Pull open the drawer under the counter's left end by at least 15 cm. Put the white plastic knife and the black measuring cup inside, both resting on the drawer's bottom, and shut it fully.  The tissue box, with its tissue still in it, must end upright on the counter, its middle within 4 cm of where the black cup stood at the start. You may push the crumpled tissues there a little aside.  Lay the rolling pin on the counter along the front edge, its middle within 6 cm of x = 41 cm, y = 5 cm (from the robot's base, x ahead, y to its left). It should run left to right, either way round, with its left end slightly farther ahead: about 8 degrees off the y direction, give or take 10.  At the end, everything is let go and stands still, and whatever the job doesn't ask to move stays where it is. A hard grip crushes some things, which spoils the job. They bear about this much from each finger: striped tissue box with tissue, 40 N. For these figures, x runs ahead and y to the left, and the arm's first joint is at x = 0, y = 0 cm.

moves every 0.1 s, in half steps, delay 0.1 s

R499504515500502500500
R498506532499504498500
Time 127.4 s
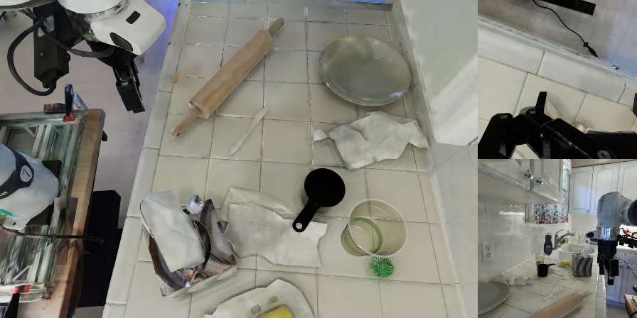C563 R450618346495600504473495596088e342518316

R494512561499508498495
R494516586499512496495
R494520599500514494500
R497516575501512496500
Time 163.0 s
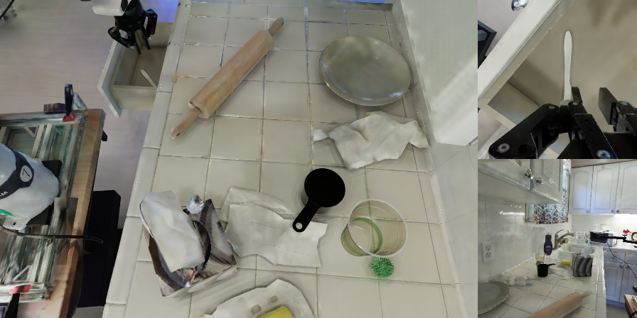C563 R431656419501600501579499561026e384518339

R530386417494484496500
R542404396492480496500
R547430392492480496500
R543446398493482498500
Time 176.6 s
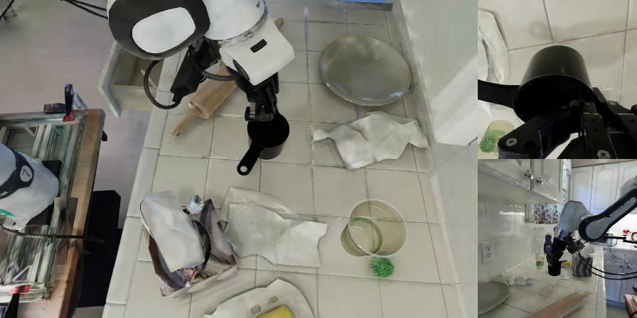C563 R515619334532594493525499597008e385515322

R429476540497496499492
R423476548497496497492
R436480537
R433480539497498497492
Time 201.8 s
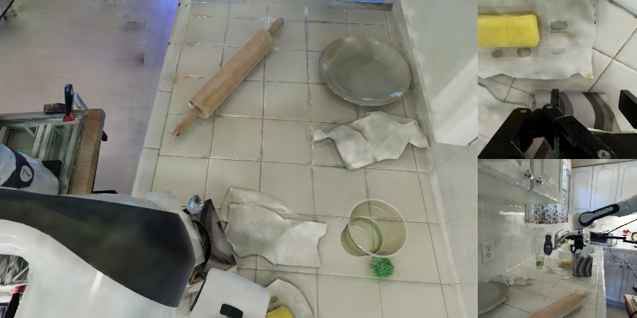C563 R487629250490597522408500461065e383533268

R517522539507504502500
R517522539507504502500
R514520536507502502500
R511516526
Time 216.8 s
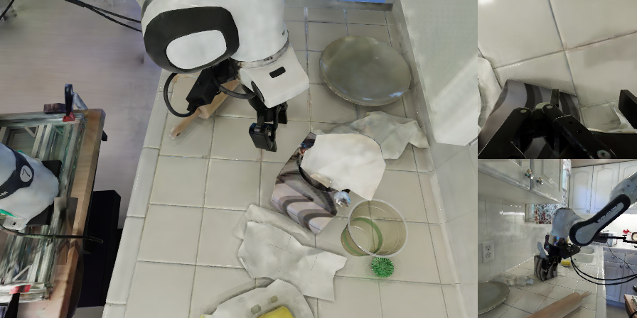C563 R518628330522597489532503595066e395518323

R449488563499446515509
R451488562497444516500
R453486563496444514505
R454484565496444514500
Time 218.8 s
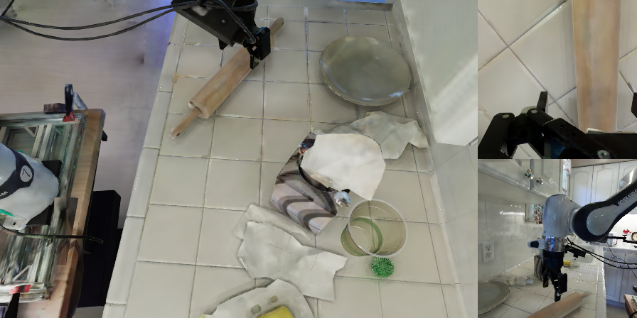C563 R500626377503600501424502565086e394519331

R487498519498488507500
R487498519498488507500
R487498519497488505500
R488498514497492505500
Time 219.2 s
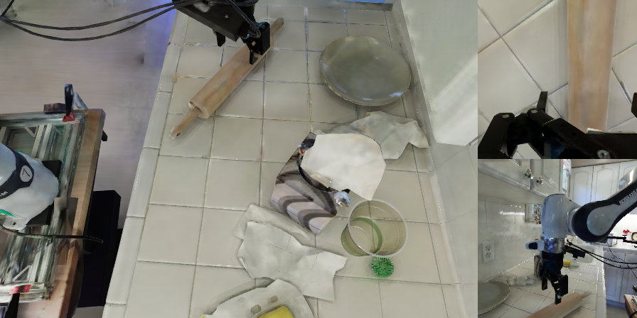C563 R499626381502600501420501559086e395519332

R490498508497496505500
R490498503497498505500
R492498501
R492498501
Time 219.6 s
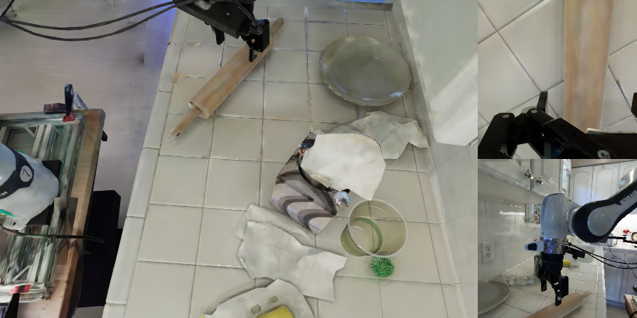C563 R499626382502600501419501558086e396519332

R492496501
R494496500
R496498499
hold
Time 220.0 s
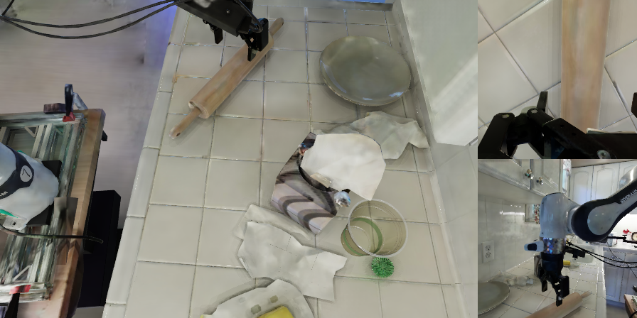C563 R497626382500600500418500558086e396519333

hold
hold
hold
hold
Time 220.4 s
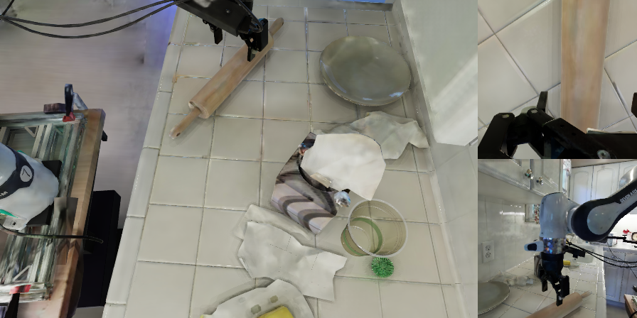C563 R497626382500600500418500558086e396520333

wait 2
R501516502
R501530502
R501556502
R503574503
R505582503
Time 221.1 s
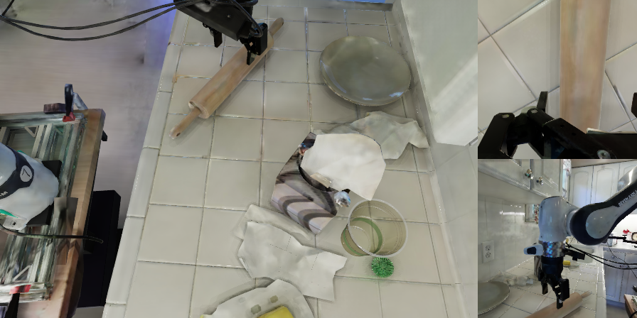C563 R497630382498600499418499558086e397520334

R503582501
R503564501
R502548499
R502526499
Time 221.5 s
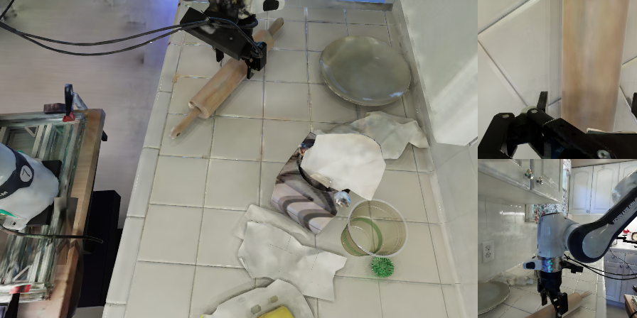C563 R497642382497600499419499558086e402523336

R500512500503498495500
R500504500503498495500
R501502502503498495500
R501502502503500495460
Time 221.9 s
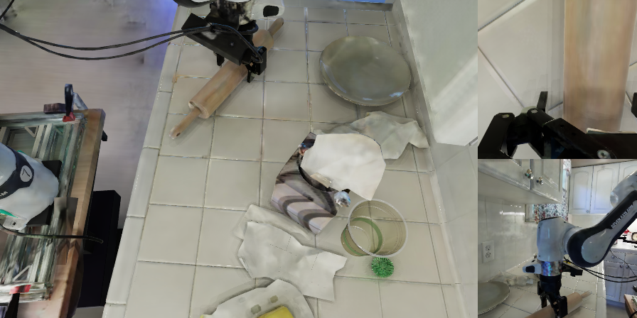C563 R497643382497600499418499558086e403523337

R500502500503500495460
R497502499503500495460
R495500497501500497460
R495498497501500497460
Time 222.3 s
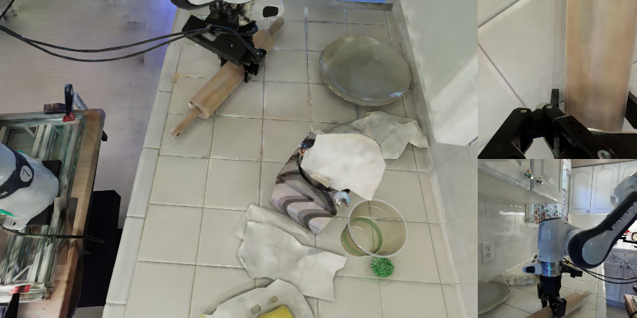C563 R498644382499600500418500558061e403523337

R495494497500500500460
R497494497500500500460
R497494497500500500460
R497494499
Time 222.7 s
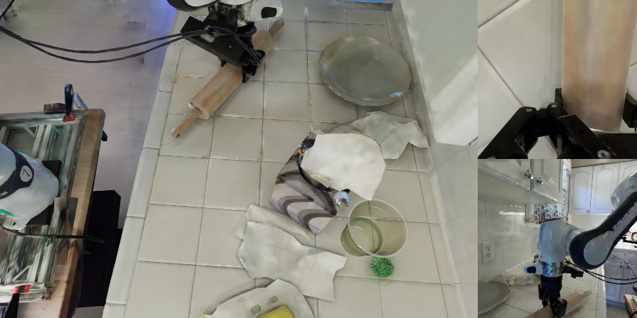C563 R498644382500600500418500558058e402523336

R500494500
R501494502
R503494501
R503488501
R503482501
R503464501
R503446501
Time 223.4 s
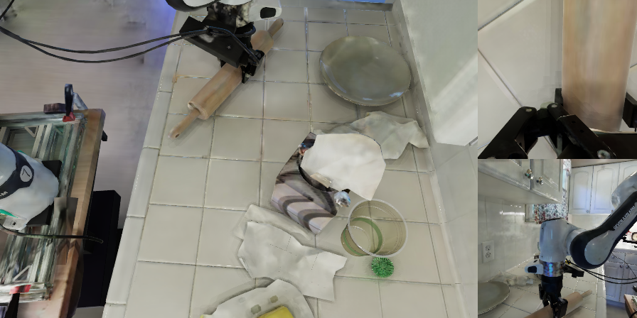C563 R497643382500600500418500558058e402523336

R501440502
R501442502
R501456502
R503472501
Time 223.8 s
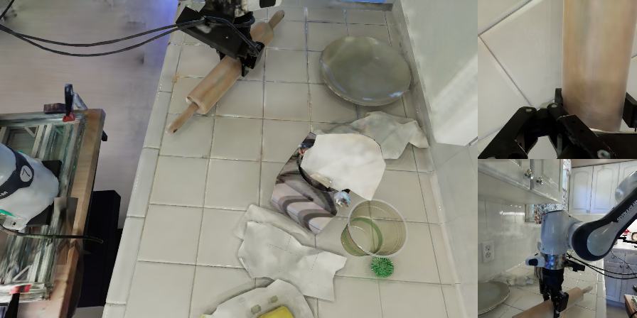C563 R497637382501600501418500558058e399521335

R505484503
R505490503
R505492503
R508492504
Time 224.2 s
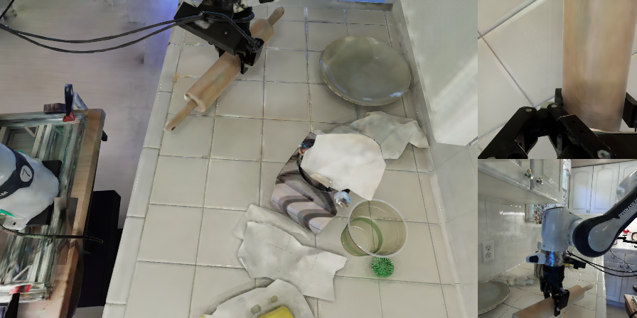C563 R497635382501600500418500558058e398521334

R508494504
R507498502
R505502503
R504506501
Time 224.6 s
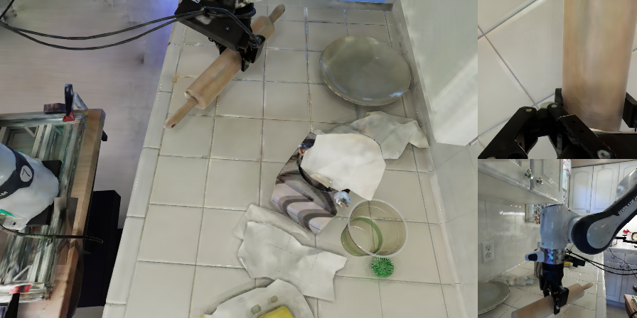C563 R497634382500600500418500557058e398521334

R503506501
R502506499
hold
hold
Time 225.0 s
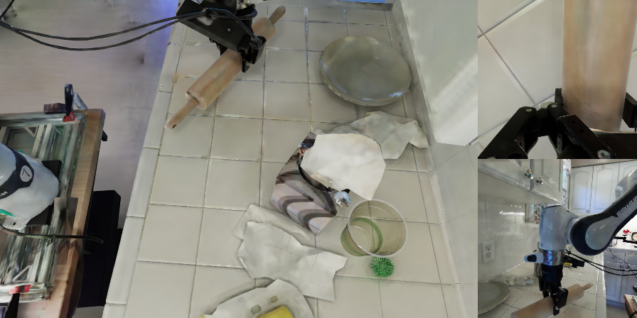C563 R497635382499600500418500558058e399521335

hold
hold
R492498490500496500490
R484498478500492500490
R468500454500484500490
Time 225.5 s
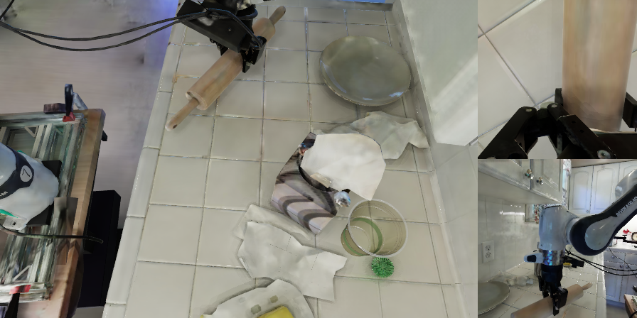C563 R498635382500600500418500557058e399521334

R451500432500478500490
R442498426501476497490
R436494420501474497490
R433492417503472495490
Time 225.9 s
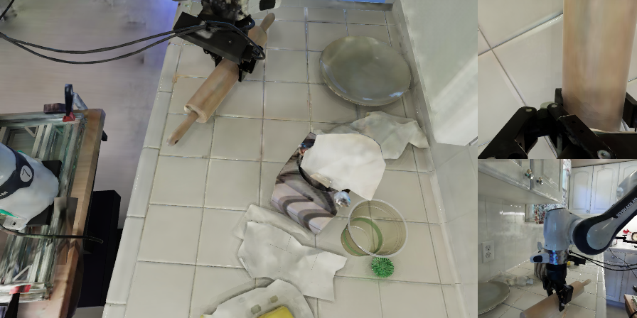C563 R494636374498600499412498548058e396519332

R432494413503472495490
R431496409502472493490
R428496408502470493490
R431498409502470493490
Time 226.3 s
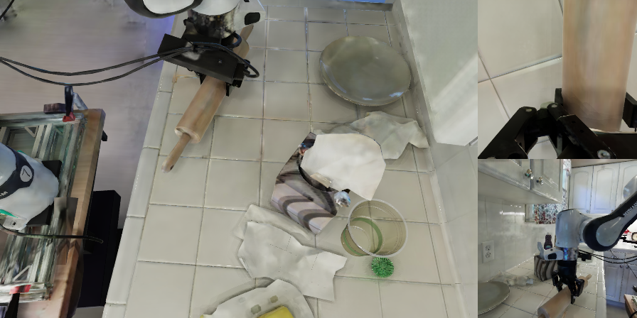C563 R486636363497600499407497536058e388516327

R430496407501468491490
R432496406501468491490
R436496412499470492490
R450496436499478492490
